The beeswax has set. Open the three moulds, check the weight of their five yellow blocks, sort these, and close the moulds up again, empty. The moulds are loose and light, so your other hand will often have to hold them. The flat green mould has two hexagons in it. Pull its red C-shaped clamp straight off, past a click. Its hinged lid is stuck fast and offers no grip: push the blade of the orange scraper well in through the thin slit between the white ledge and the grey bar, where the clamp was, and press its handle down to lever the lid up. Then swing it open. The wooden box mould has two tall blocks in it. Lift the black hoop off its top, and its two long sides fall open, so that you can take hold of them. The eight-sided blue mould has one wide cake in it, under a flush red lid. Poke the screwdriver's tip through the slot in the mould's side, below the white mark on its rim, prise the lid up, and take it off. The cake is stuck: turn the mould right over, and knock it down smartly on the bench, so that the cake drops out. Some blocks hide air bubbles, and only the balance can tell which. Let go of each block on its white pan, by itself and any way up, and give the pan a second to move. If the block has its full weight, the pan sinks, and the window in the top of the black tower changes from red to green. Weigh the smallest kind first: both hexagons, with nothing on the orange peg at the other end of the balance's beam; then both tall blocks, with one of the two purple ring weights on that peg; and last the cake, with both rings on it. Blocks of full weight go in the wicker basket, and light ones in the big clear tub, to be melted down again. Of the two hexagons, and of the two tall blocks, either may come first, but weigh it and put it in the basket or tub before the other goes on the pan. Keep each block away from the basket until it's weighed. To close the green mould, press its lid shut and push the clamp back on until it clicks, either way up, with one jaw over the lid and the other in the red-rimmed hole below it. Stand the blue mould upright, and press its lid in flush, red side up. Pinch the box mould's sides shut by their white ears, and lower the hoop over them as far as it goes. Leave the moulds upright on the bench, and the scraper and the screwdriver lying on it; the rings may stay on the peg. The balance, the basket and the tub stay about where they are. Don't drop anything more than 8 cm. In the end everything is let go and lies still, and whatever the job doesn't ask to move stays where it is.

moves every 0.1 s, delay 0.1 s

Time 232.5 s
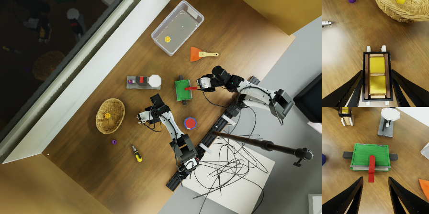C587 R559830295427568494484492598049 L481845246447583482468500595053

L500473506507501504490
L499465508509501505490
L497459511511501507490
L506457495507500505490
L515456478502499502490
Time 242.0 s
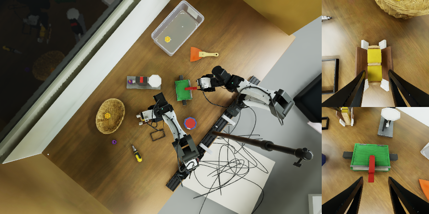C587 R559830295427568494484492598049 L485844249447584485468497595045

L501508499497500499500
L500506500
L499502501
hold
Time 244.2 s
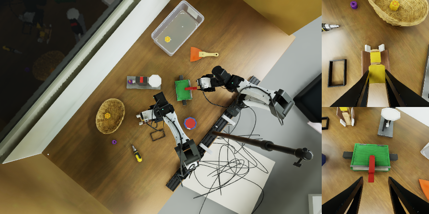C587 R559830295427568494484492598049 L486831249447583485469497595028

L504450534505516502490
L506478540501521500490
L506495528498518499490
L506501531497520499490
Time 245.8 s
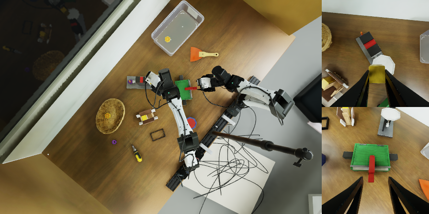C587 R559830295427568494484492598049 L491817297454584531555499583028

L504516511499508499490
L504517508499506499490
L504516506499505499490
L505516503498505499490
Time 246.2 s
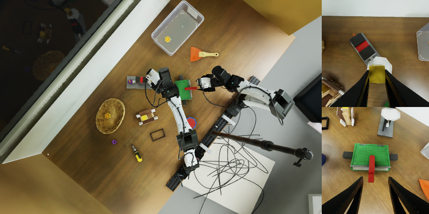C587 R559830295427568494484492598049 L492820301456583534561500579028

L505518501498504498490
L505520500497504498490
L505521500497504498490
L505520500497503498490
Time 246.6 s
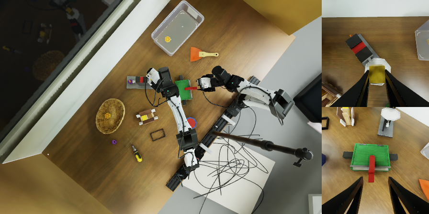C587 R559830295427568494484492598049 L492822302457583536563500577028

L505517499497503498490
L505514498498502498490
L504511498
L504511497
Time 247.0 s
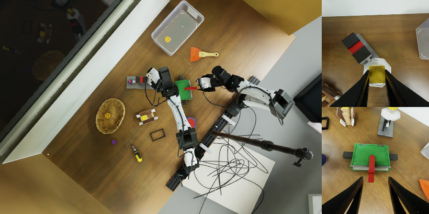C587 R559830295427568494484492598049 L492824303457583535565501576028

L504510497
L504510497
L503507498
L502503500
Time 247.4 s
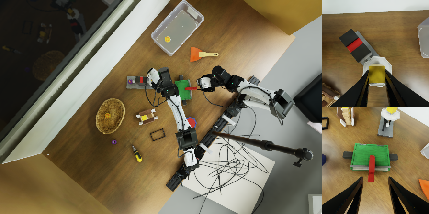C587 R559830295427568494484492598049 L493826302459584535565501576028

hold
hold
L500500500500500500526
L500500500500500500526
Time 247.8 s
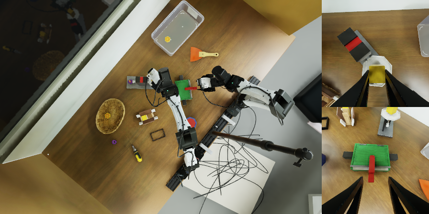C587 R559830295427568494484492598049 L493827302459584535565500576030

L500500500500500500521
hold
hold
hold
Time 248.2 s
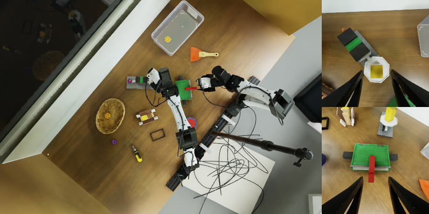C587 R559830295427568494484492598049 L493827302459584535565500576053

L500487500502500501500
L500474500505500502500
L500474500505500502500
L500475500505500502500
L500476500505500502500
L500478499504500501500
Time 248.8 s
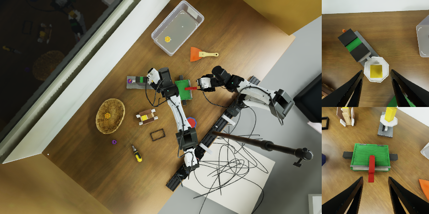C587 R559830295427568494484492598049 L493826302459584536566500575053

L500480499504500501500
L500479499504500501500
L500482499503500501500
L499489500
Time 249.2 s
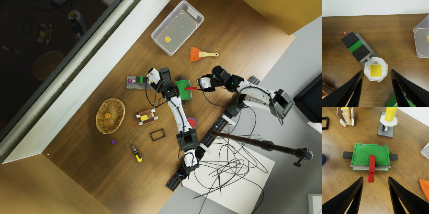C587 R559830295427568494484492598049 L493822302458583538566498575053

L499497500
hold
hold
hold
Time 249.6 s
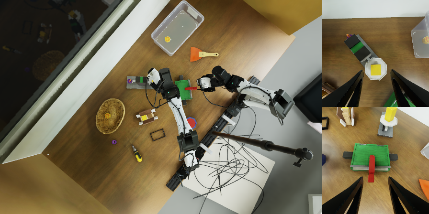C587 R559830295427568494484492598049 L493820302458582539566498575053

hold
hold
hold
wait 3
L500503500
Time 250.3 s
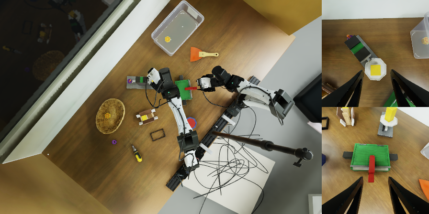C587 R559830295427568494484492598049 L493819302458582539566498575053

L500503500
L500503500
L499513501
L499523502501500501500
L499531500499500500500
L502540492493500498500
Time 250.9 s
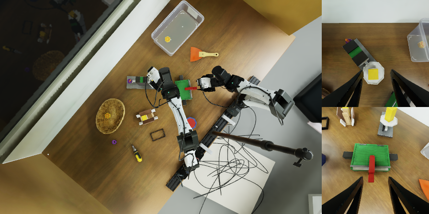C587 R559830295427568494484492598049 L492820305457579543566495575053

L501536493493500498500
L501530494495500499500
L501529493495500499500
L501527493494500499500
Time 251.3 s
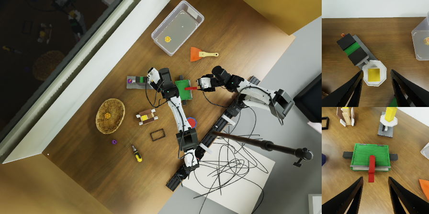C587 R559830295427568494484492598049 L492825304458581541566497575053

L501528493494500498500
L501529493494500498500
L502527493494500498500
L502527493494500498500
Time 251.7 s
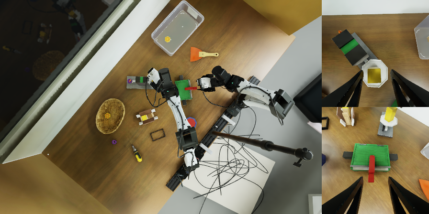C587 R559830295427568494484492598049 L492828304458582539566498575053

L502525493494500499500
L501522493495500499500
L501518493496499499500
L501517493496499499500
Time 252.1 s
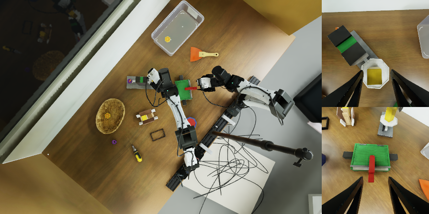C587 R559830295427568494484492598049 L493831304459583538566499575053

L501517493496499499500
L501517493496499499500
L501516494496499499500
L500511496
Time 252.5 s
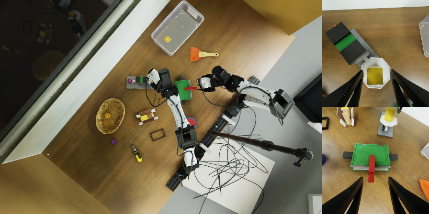C587 R559830295427568494484492598049 L493833303459584536566500575053

L500505497
L499500498
hold
L499498500
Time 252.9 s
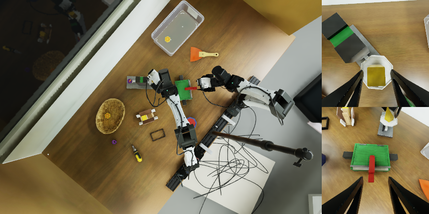C587 R559830295427568494484492598049 L493835302460585535566501575053

L499498500
L499498500
L500498500
L500498500
L500498500
L500498500
L500498500
L500498500501500500460
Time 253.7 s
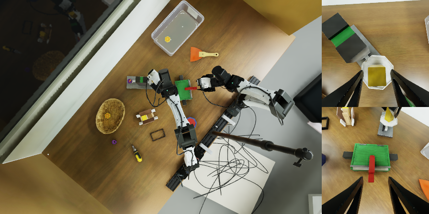C587 R559830295427568494484492598049 L493835302459585534566501575053

L500498501501500500460
L500498500501500500468
L500498501501500500472
L500498500501501500472
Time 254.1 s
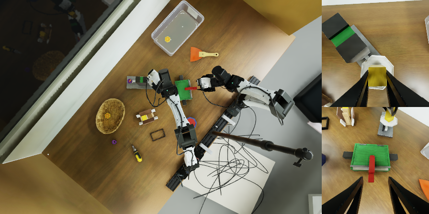C587 R559830295427568494484492598049 L493835302459585534566501575028

L500498500501501500472
L500481501504501501490
L501464502507501502490
L500456503509501503490
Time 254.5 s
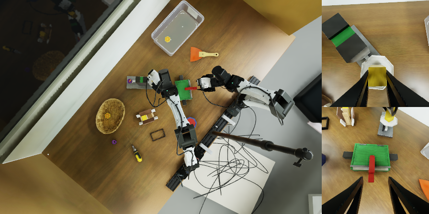C587 R559830295427568494484492598049 L493835302459584535566501575028

L500452503510501503490
L500455503509500503490
L500459504508500503490
L491447499506499502490
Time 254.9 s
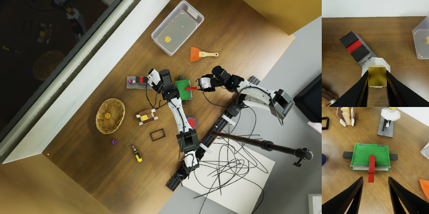C587 R559830295427568494484492598049 L493824302457580541566497575028

L483430493505498502490
L467419489508500504490
L469432493510501505490
L464442484507504505490
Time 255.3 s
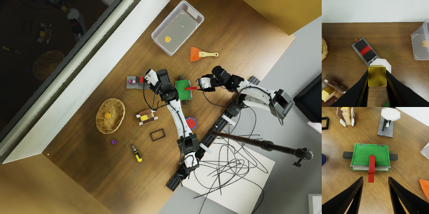C587 R559830295427568494484492598049 L488812298456581540564497577028

L467465482503506504490
L468477482503509503490
L465482480502509504490
L477487484501508503490
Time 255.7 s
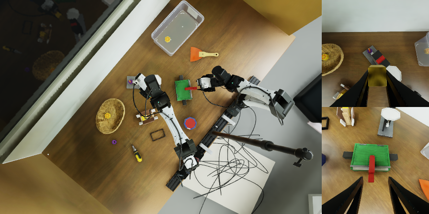C587 R559830295427568494484492598049 L475805291454579542565497576028

L478489485501509503490
L475489484501509503490
L471487480501510503490
L477485484502508503490
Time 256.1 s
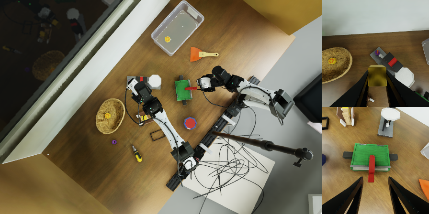C587 R559830295427568494484492598049 L466806285455579542568499574028

L477486487502508503490
L475488489502509503490
L469490489502510504490
L471490491502508504490
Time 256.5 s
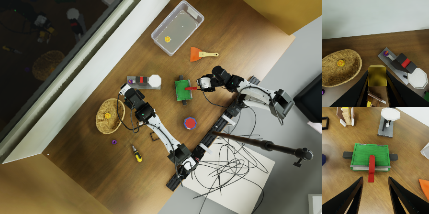C587 R559830295427568494484492598049 L457806277456579543570501571028

L470492491502509503490
L469494490501510503490
L466497486500510502490
L474498490500508502490
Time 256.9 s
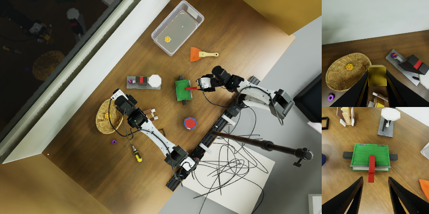C587 R559830295427568494484492598049 L446804271456578544573502568028

L473497491501509502490
L471495490501509502490
L466495488502510503490
L472496490502508503490
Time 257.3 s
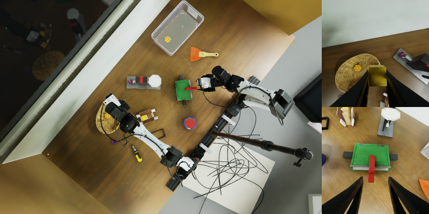C587 R559830295427568494484492598049 L439805265458579545575503566028

L475506492501508502490
L475514495501509502490
L473521495501509501490
L480530496500507500490
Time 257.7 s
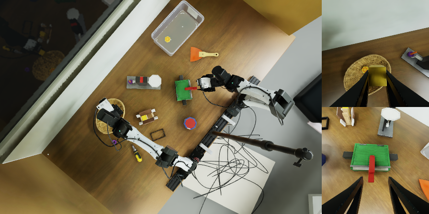C587 R559830295427568494484492598049 L430807259458578546577504563028

L488534499500506499490
L497539503499506497490
L502538503499505496490
L503545504498504495490
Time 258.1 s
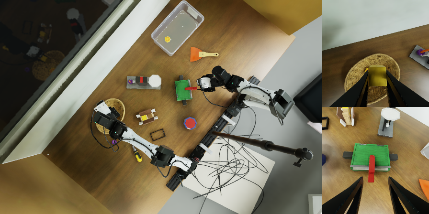C587 R559830295427568494484492598049 L424817256460579546579505561028

L503547504498504495490
L502550504498504495490
L503543503498504495490
L505540506498504495490
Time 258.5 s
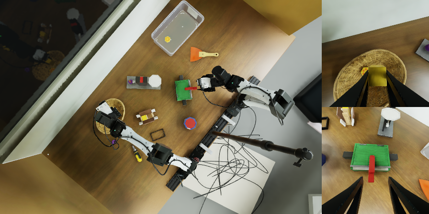C587 R559830295427568494484492598049 L424830256463582544580503560028

L505533509499504497490
L505531509500504497490
L507531509499504497490
L507528510499505497490
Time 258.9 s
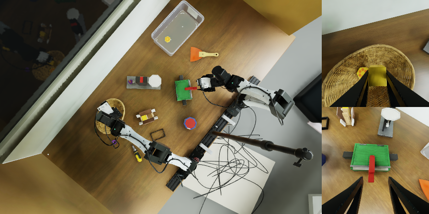C587 R559830295427568494484492598049 L424839256465583543580502560028

L507524511500505497490
L506521510500505498490
L506519509500504498490
L507518509500504498490
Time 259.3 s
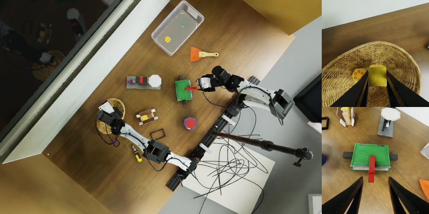C587 R559830295427568494484492598049 L425843257467584542580502560028

L507518509500504497490
L507519509500504497490
L506517509500504498490
L505514508501504498490
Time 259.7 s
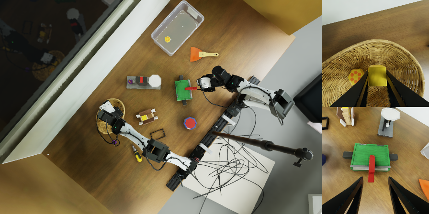C587 R559830295427568494484492598049 L426846258468585542581501559028

L505511508501504498490
L505510507501504498490
L505511507501504498490
L505510507501504498490
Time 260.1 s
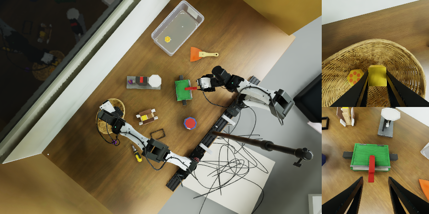C587 R559830295427568494484492598049 L426847258468585542581501559028

L504508507501503499490
L503503506
L502501504
hold
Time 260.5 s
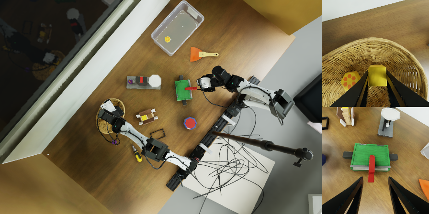C587 R559830295427568494484492598049 L427849260470585543582500557028

hold
hold
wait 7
L500501498499500499515
L500501498499500499515
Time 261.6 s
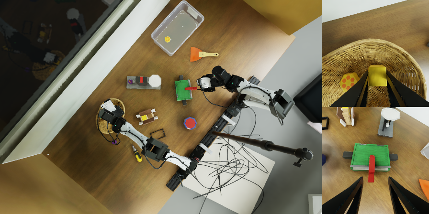C587 R559830295427568494484492598049 L427849260470585544583500556029

L500500499499500500513
L498499500
L498498500
L498499500
L495475502502500504500
L492452504505500508500
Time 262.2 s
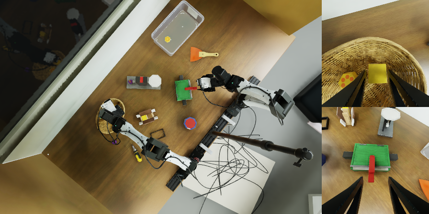C587 R559830295427568494484492598049 L428849260471585544583499556042

L491437505505500509500
L490424506506500510500
L487428507506500510500
L502427510506496509500
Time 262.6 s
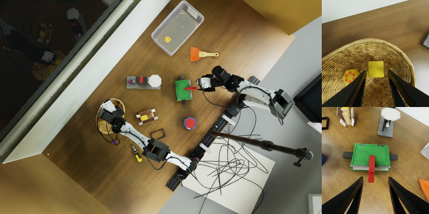C587 R559830295427568494484492598049 L428843260472585544583499556042

L520430510505492506500
L530440506506484506500
L532451502507478506500
L529468493506472505500
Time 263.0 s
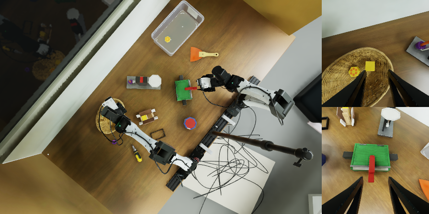C587 R559830295427568494484492598049 L432831262466583544581502559042

L527480486505469503500
L527483483505467503500
L526481483506467504500
L526477484508466505500
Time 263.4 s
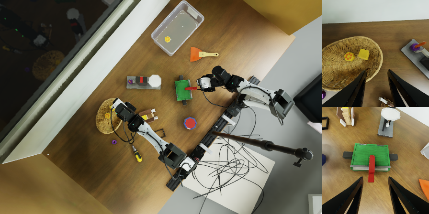C587 R559830295427568494484492598049 L446829261453581535562502579042

L525476484508466506500
L526478483508466505500
L526480481507466505500
L527481480507465505500
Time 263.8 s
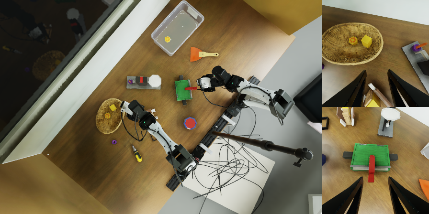C587 R559830295427568494484492598049 L457828257444580522538501593042

L526481481508465507500
L524477484510465509500
L523475486511466509500
L523485487510466509500
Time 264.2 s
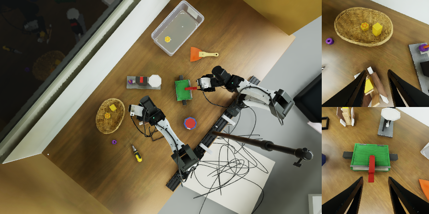C587 R559830295427568494484492598049 L469829253440580505510502599042

L521494489509466509500
L511494494509474510500
L500502497509480509500
L495506495507485508500
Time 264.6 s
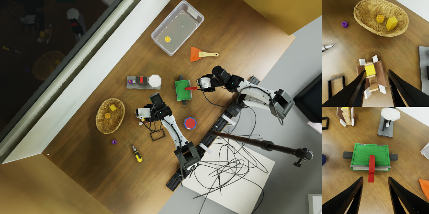C587 R559830295427568494484492598049 L477831250438578491484500599042

L496511493504488506500
L499514491502491505500
L499512492501493504500
L499508493501494504500
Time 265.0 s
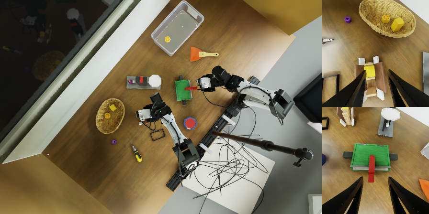C587 R559830295427568494484492598049 L477835249437577487475495597042

L499505494501495504500
L499505494500495504500
L499505494500495504500
L499504495500496504500
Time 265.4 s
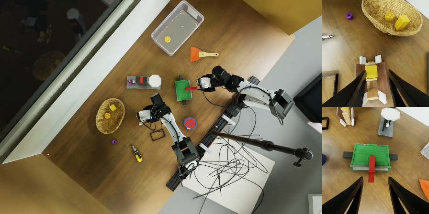C587 R559830295427568494484492598049 L477838248437576486472495596042

L499503495500496504500
L499501496500497504500
L498500497500497504500
L499498497500497503500
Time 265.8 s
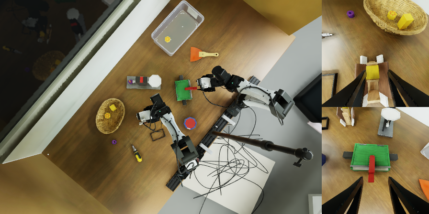C587 R559830295427568494484492598049 L477840247437576484470495595042

L498497497500498503500
L498496498501498504500
L498496498500498504500
L499496498500498503500
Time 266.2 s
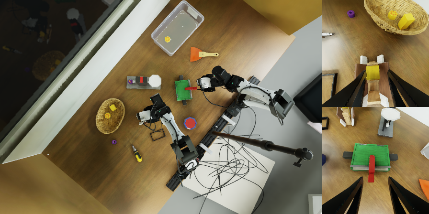C587 R559830295427568494484492598049 L477841247437576484470495595042

L500497499
L500498500
hold
hold
